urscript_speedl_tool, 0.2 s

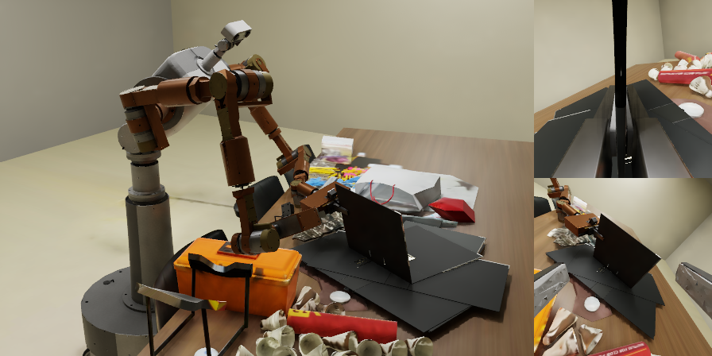R 101 588 1303, 56 17 81, 76 -50 -42, 84. L 256 715 1653, 53 0 -85, -81 28 -51, 2. Base. Camera 902, 0 34 94, 100 0 0

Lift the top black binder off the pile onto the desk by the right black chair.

speedl(in_tool([0.000, 0.000, 0.000, 0.00, 0.00, 0.00]), a=5) # right
rq_move(1) # right
speedl(in_tool([0.000, 0.000, 0.000, 0.00, 0.00, 0.00]), a=5) # left
rq_move(255) # left
set_base([0.000, 0.000, 0.00])
